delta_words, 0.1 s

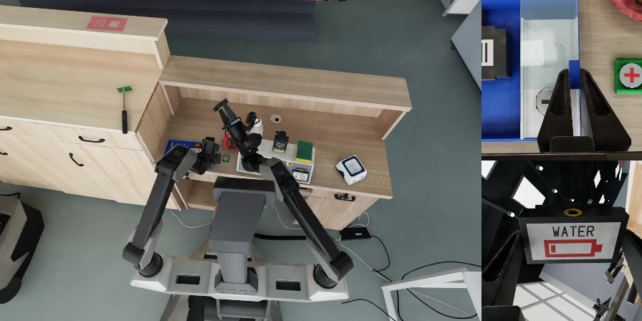R -75 730 674, -50 -55 67, -29 83 47, 76. L -142 1065 671, 9 70 70, 99 0 -12, 8. Camera 1104, -1 86 51, 100 1 0

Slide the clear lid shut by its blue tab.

R right 0 close 41 L left 3 near 30 tipaway 0 close 8
